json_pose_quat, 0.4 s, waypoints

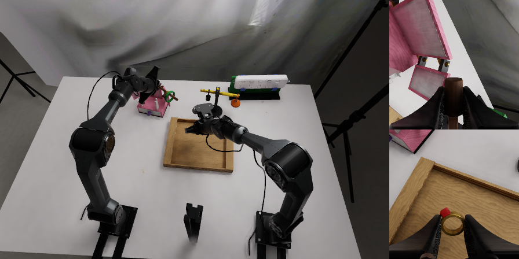R 373 3 123, 47 40 -79, 40 -89 -21, 23. L 519 187 209, 65 -26 -71, 58 -44 69, 17. Camera -119 -6 930, 51 2 -86, 5 -100 0
{"right": {"position": [0.373, 0.003, 0.123], "rotation": [0.163, -0.931, -0.164, -0.283], "gripper": 0.023}, "left": {"position": [0.519, 0.187, 0.209], "rotation": [0.291, 0.813, 0.442, 0.242], "gripper": 0.017}}

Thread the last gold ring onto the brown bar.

{"right": {"position": [0.392, 0.036, 0.172], "rotation": [0.280, -0.856, -0.137, -0.412], "gripper": 0.000}, "left": {"gripper": 0.000}}
